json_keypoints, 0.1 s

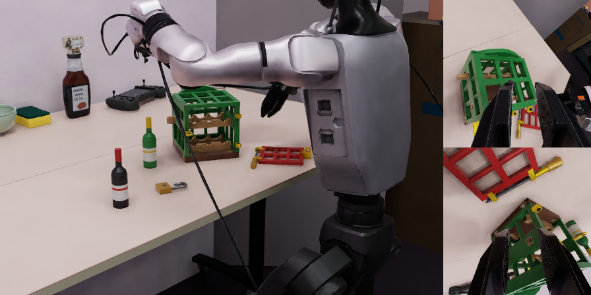R 237 -51 106, 33 32 -89, -21 94 26, 27. L 350 105 238, 34 -84 -42, -63 -54 56, 19. Camera -585 954 466, 66 -68 -32, -72 -69 0
{"right": {"points": [197.5, -89.6, 212.6, 241.6, -73.2, 99.8, 231.8, -29.2, 111.9]}, "left": {"points": [308.4, 206.1, 287.8, 337.4, 94.6, 248.9, 362.0, 115.6, 226.8]}}

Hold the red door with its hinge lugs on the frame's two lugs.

{"right": {"points": [182.4, -93.1, 188.9, 233.5, -79.8, 78.7, 215.5, -36.9, 85.6]}, "left": {"points": [308.6, 206.1, 287.9, 337.6, 94.8, 248.7, 362.0, 115.5, 226.9]}}
